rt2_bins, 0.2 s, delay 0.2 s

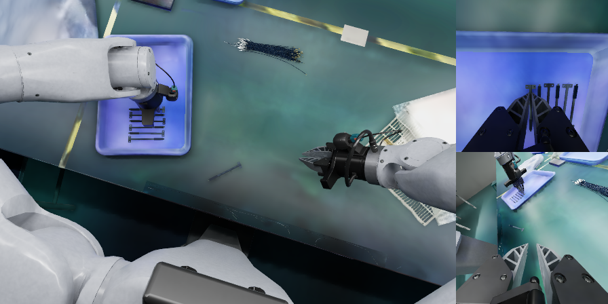R 294 -124 123, 0 71 -70, 87 -35 -35, 14. L 328 273 15, -1 -1 -100, -96 -29 1, 3. Camera 146 15 855, 15 4 -99, 29 -96 0

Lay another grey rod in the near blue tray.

0 128 128 128 128 128 128 211 128 128 128 128 128 128 198
